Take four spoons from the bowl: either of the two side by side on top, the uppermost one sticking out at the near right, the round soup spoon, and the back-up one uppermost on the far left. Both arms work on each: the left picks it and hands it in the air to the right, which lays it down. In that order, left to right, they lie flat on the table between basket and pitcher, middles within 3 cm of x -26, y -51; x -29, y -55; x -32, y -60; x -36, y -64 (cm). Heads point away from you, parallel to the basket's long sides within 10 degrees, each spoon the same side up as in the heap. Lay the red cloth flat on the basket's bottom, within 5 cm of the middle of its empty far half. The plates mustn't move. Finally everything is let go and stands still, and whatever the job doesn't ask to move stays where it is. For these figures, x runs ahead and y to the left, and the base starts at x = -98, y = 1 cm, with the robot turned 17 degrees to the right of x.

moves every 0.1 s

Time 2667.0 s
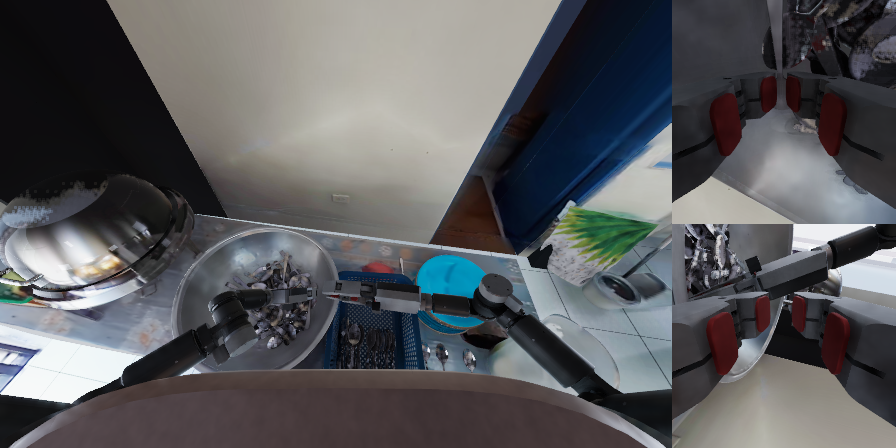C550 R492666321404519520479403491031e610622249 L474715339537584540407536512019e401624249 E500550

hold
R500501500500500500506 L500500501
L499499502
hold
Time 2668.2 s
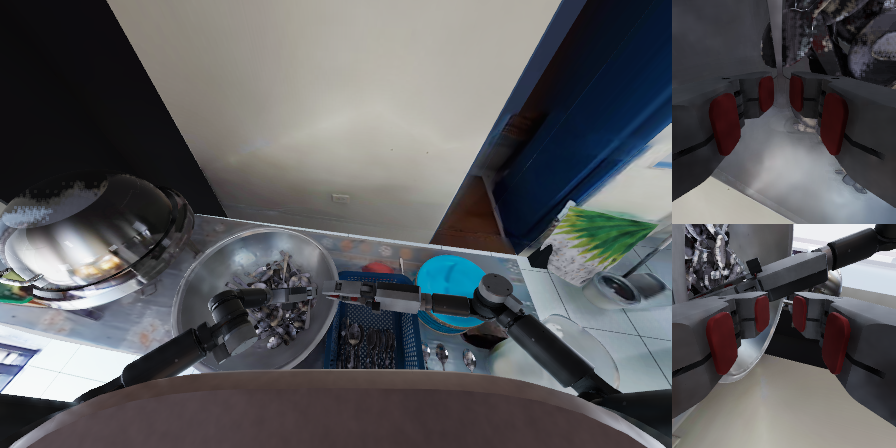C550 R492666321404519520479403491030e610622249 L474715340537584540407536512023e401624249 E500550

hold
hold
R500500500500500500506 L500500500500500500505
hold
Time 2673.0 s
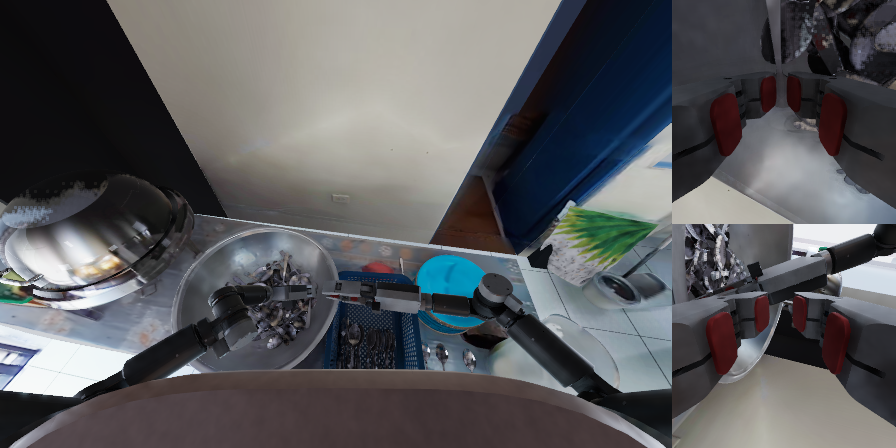C550 R492666321404519520479403491032e610622249 L474715341538584539407536512021e400623251 E500550

hold
hold
hold
hold
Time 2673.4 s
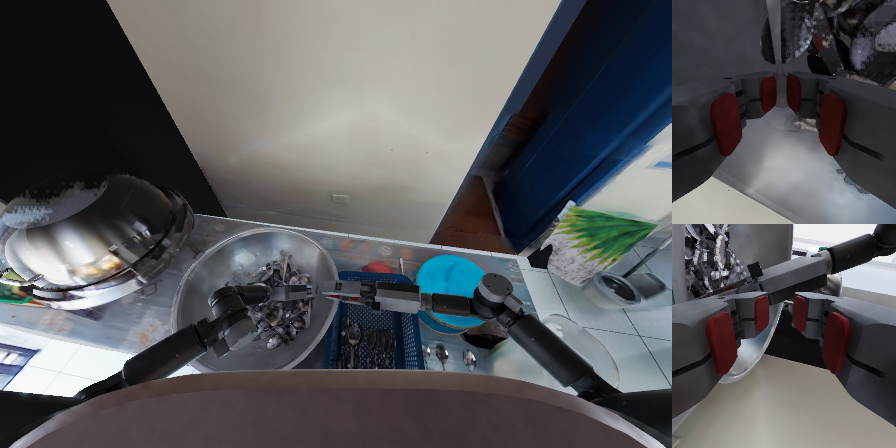C550 R492666321404519520479403491031e610622249 L474715341538584539407536512022e400623251 E500550

hold
hold
R500500500500500500507
hold
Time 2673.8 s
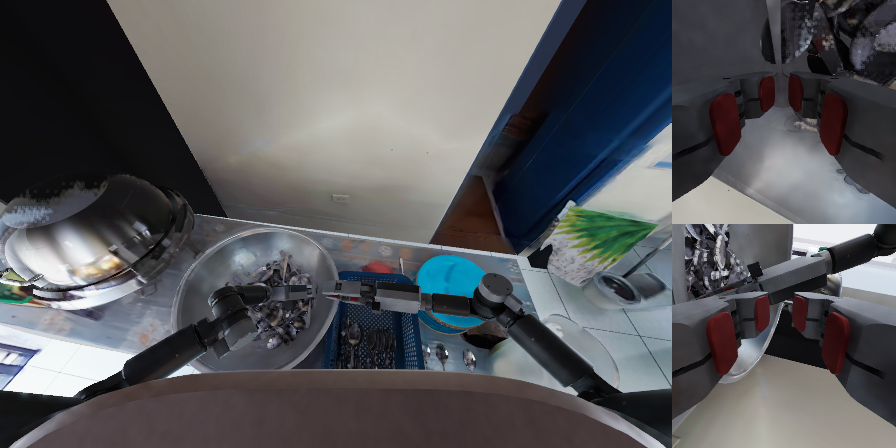C550 R492666321404519520479403491032e610622249 L474715341538584539407536512023e400623251 E500550

hold
R500500500500500500505
hold
L500500501500500500505
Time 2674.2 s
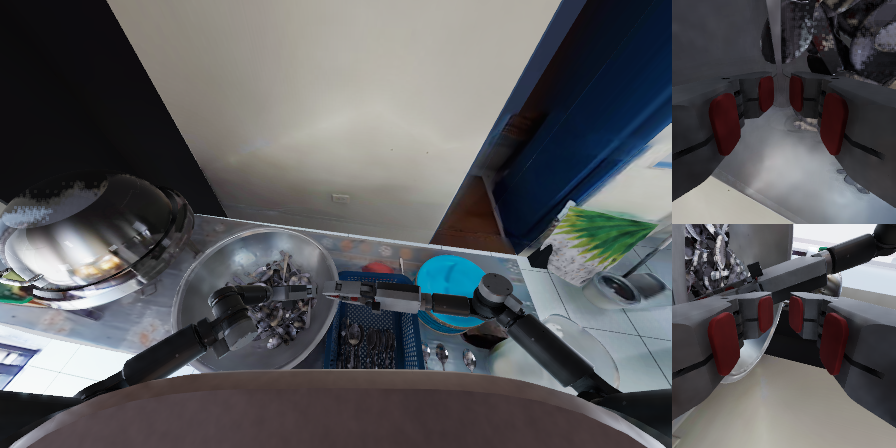C550 R492666321404519520479403491028e610622249 L474715341538584539407536512024e400623251 E500550

R500500500500500500506
hold
hold
R500500500500500500505
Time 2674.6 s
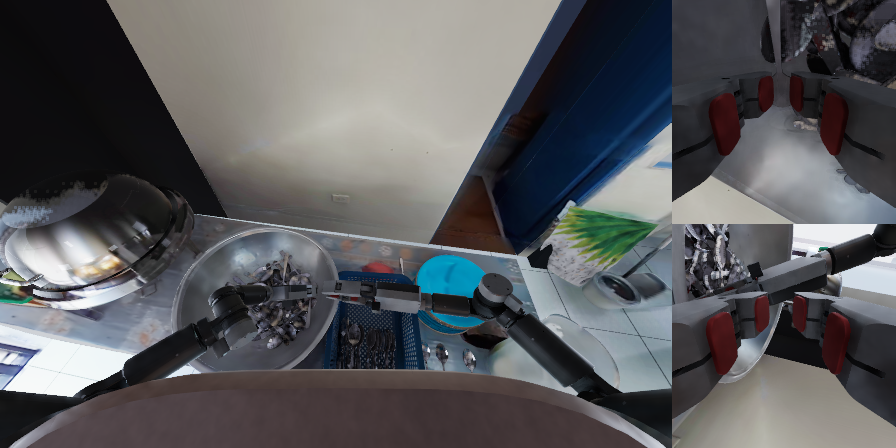C550 R492666321404519520479403491033e610622249 L474715341538584539407536512025e400623251 E500550

hold
hold
hold
hold
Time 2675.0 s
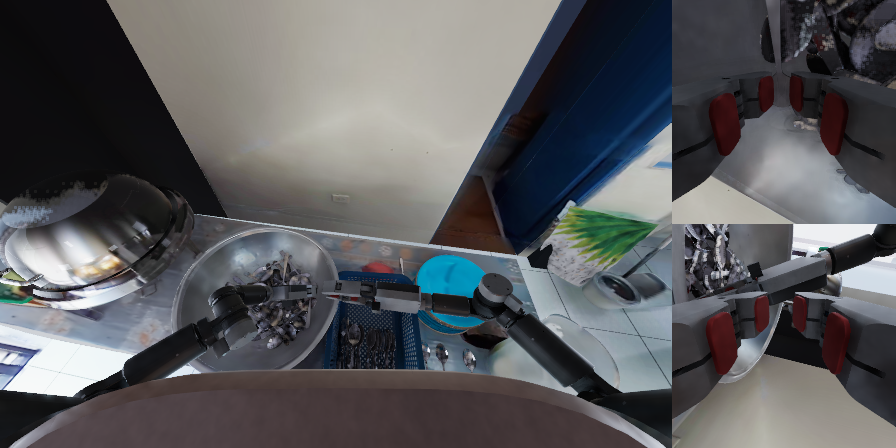C550 R492666321404519520479403491033e610622249 L474715341538584539407536512024e400623251 E500550

hold
hold
R500501500500500500505
hold
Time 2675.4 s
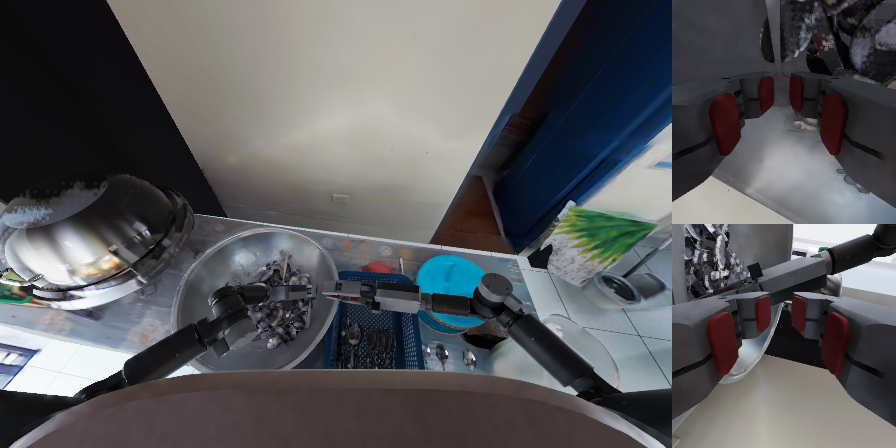C550 R492666321404519520479403491027e610622249 L474715341538584539407536512022e400623251 E500550

hold
R500500500500500500506
hold
hold
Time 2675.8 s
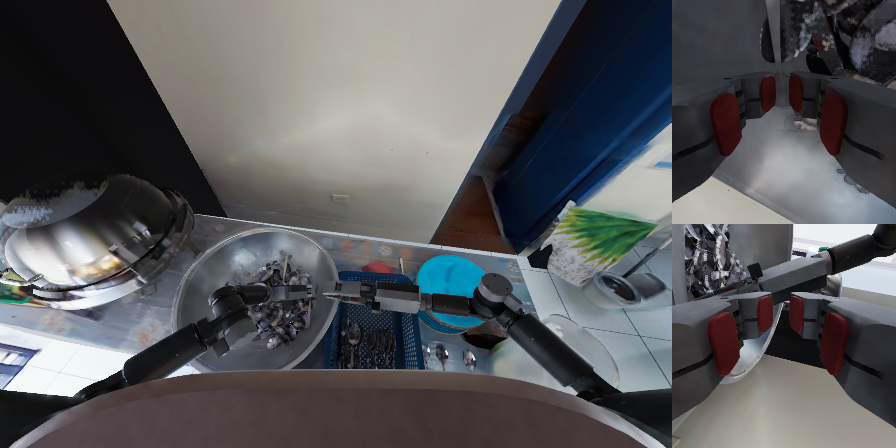C550 R492666321404519520479403491028e610622249 L474715341538584539407536512021e400623251 E500550

R501500500500500500505
hold
hold
hold
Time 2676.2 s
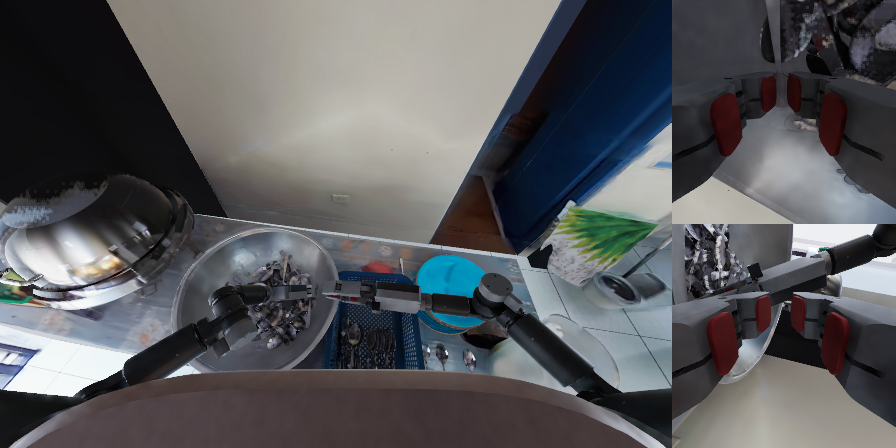C550 R492666321404519520479403491030e610622249 L474715341538584539407536512021e401623251 E500550

R500500500500500500505
hold
L500500499500499501500
R500500500500500500505 L500500498
